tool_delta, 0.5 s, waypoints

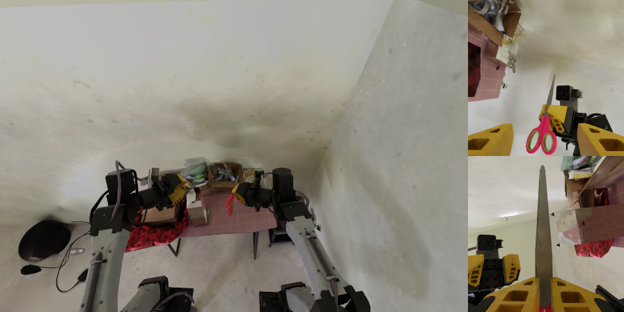R -5 598 371, -89 28 35, 26 96 -12, 6. L -184 544 359, 73 36 58, 29 -93 21, 45. Camera 879, -1 74 67, 100 2 0

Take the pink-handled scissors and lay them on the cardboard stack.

R481435529518470551494 L441527523492483461515
